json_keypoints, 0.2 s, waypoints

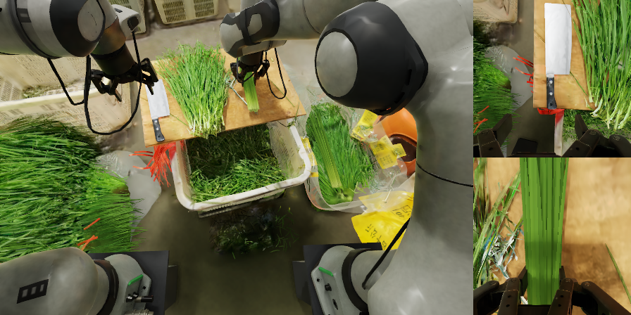R 666 -85 27, -3 -1 -100, 9 -100 1, 42. L 481 255 186, 0 0 -100, 26 -97 0, 84. Camera 59 0 699, 40 -4 -92, -4 -100 2
{"right": {"points": [669.6, -83.9, 147.2, 663.4, -54.3, 27.0, 669.2, -116.3, 27.5]}, "left": {"points": [480.8, 254.8, 306.3, 495.0, 204.4, 186.5, 467.8, 304.8, 186.2]}}

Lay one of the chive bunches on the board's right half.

{"right": {"points": [685.7, -81.3, 134.9, 684.1, -70.3, 15.0, 686.2, -92.0, 14.9]}, "left": {"points": [481.0, 254.9, 306.4, 495.2, 204.1, 186.6, 467.8, 305.0, 186.2]}}
